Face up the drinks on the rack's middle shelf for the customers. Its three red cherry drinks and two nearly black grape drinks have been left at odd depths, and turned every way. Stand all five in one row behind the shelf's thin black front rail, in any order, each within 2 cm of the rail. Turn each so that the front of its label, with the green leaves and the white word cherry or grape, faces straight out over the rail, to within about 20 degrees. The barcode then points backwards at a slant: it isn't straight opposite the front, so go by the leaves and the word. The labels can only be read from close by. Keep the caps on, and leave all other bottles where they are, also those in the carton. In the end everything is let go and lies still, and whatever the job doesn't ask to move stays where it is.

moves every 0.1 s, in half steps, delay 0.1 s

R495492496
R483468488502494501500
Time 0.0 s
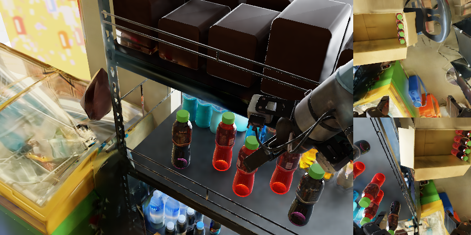C539 R542637388470587539422501438088 L425639295470587538420499440087

R464432474502486501500
R443386455504478501500
R424344433505470504500
R409308407507462504500
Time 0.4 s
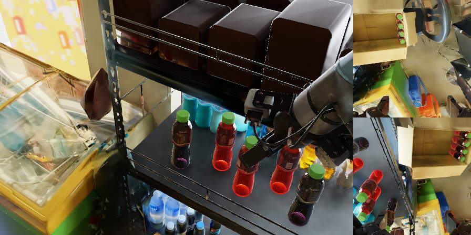C539 R539630386468587538425501434088 L425639295470587538420499440087

R400282382509456505500
R422326401507464504500
R426316381507460504500
R433310364506458506500
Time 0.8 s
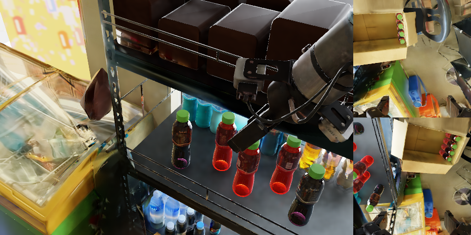C539 R528607374461585535436502423088 L425639295470587538420499440087

R436294338506452506500
R455336367505462506500
R464338357505462506500
R476346353505462506500
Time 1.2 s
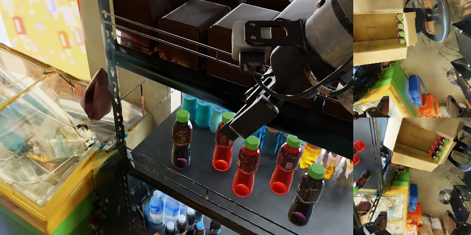C539 R520585358453583529451503413088 L425639295470587538420499440087

R484350347504460507500
R495360352504462507500
R502384371505468506500
R505414401503476505500
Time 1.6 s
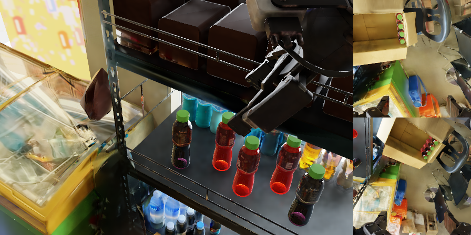C539 R518567340447582523465503406088 L425639295470587538420499440087

R505444435501484502500
R505468462501490502500
R502482480
R501492490
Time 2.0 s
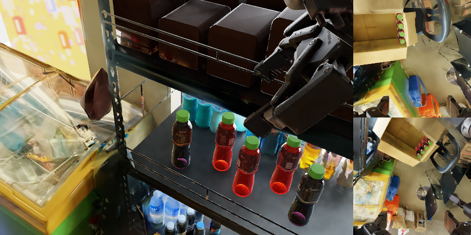C539 R518559331444581519473504404088 L425639295470587538420499440087

R499496496
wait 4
L500500506
L501500523502504501500
L505500552504508499500
L509500586508514500500
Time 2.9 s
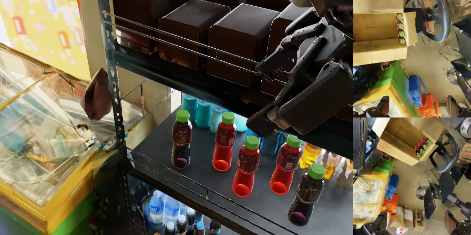C539 R518558330443580519474504404088 L425639296470587539420499440087

L514500624513520500500
L523500658516526501500
L534504690520532502500
L548508718522538503500
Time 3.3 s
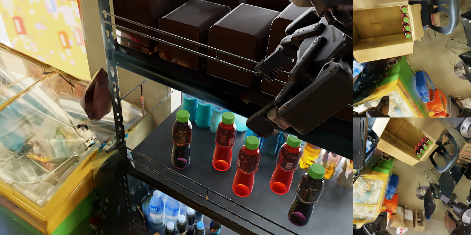C539 R518558330443580519474504404088 L427639309473585545416502446087

L567514740527544502500
L587520757529548502500
L573518700523538501500
L588522705525540501500
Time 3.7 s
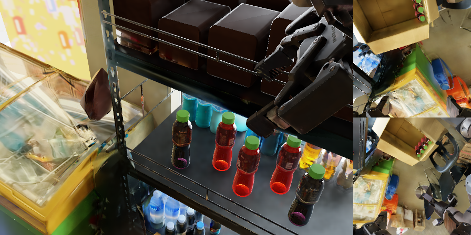C539 R518558330443580519474504404088 L434640337481580557408506462087

L607530711527544502500
L633540729531548501500
L611534683525540501500
L632542685527542502500
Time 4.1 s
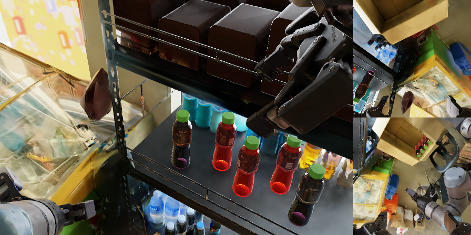C539 R518558330443580519474504404088 L445644362492573568402508480087

L649550682529546502500
L677560688533550502500
L645550647527542502500
L662558641527544502500
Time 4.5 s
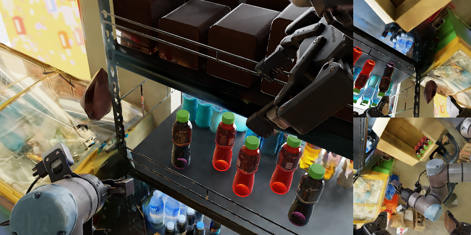C539 R518558330443580519474504404088 L462650384505565576400509499087

L674564629529544502500
L694574624531548501500
L708582614533550502500
L713586597535550500500
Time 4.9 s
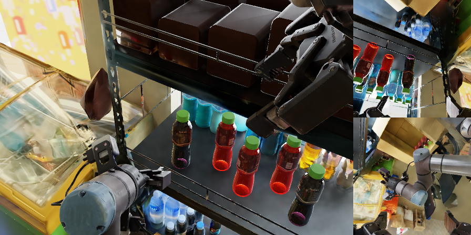C539 R518558330443580519474504404088 L486658402521554581402507521087

L707586576534548500500
L696584556532546499500
L679578536529540501500
L659570521525536499500
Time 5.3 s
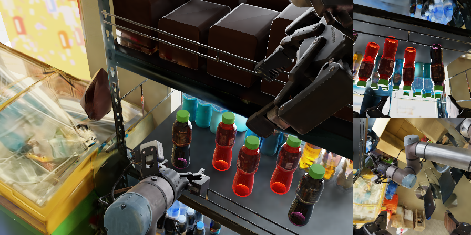C539 R518558330443580519474504404088 L510668411538543582409502541087

L633562511523530501500
L605550505519524500500
L575536502513518500500
L548524500508512500500
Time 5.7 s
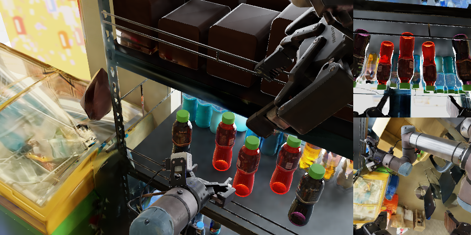C539 R518558330443580519474504404088 L524675413547536581414499550087

L529514501504506501500
L515508500
L508504500
L504502501
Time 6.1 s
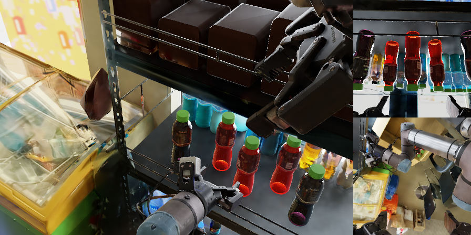C539 R518558330443580519474504404088 L529677413549534580416497554087

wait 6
L507498511
L527500535500498500500
L559502574500494500500
L599504614498490499500
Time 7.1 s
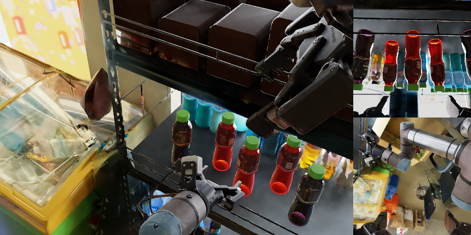C539 R518558330443580519474504404088 L531677415549534580415497553087

L641506648498488499500
L678506670498484499500
L708508674500482500500
L668506633500486500500
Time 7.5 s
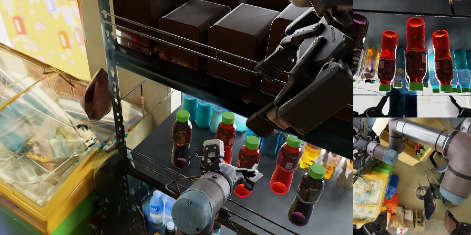C539 R518558330443580519474504404088 L545678431545535582413497549087

L679508620500486500500
L680508603500486500500
L685510592501486498500
L673510578502488499500
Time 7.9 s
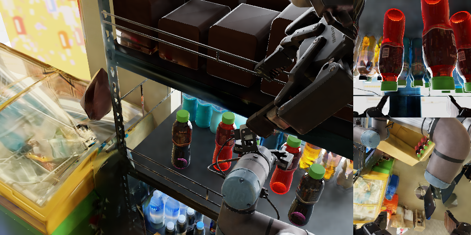C539 R518558330443580519474504404088 L567678447540535585410497544087

L638508555502490499500
L592506534500494500500
L555504519
L529504509
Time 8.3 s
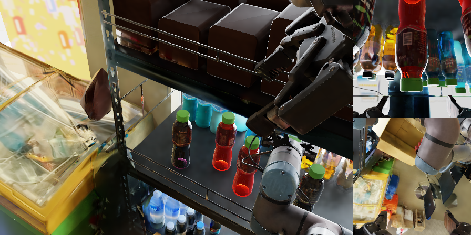C539 R518558330443580519474504404088 L585679454536534587408497540087

L513504504
L506502502
hold
hold
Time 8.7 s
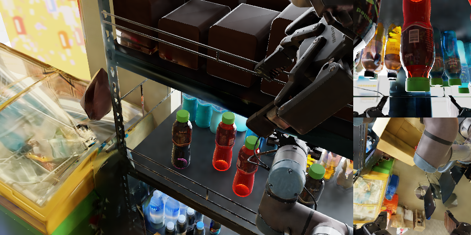C539 R518558330443580519474504404088 L587679455536534587408497539087

hold
hold
hold
L500508506502492499472
L501514511502484499472
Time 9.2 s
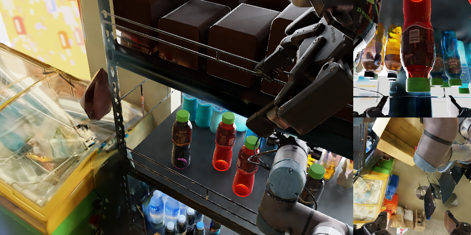C539 R518558330443580519474504404088 L587679455536534587408497539087

L501522517502478499472
L500524519502476499490
L501524517500476500488
L500524515500478500500
